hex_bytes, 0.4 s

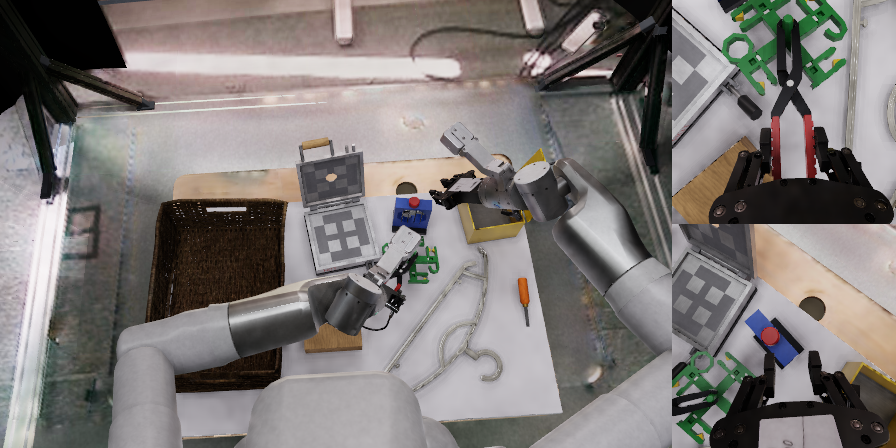R 186 1048 542, -48 76 43, 71 5 70, 28. L 78 1114 361, 28 87 40, 82 -1 -57, 35. Camera 1238, -2 91 41, 100 2 0

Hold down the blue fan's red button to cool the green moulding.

7FF7808B47FA7F577B98A7EB7F180E8077F87FEB81
